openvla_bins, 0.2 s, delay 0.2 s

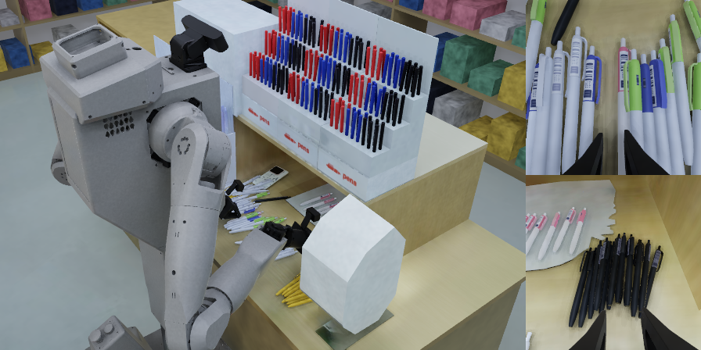R 177 210 1821, 72 15 67, 54 48 -69, 27. L -94 141 2066, 58 45 68, 46 51 -73, 17. Camera 1306, 0 -83 -56

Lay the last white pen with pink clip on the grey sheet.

128 128 128 128 128 128 78 127 126 130 127 136 132 51
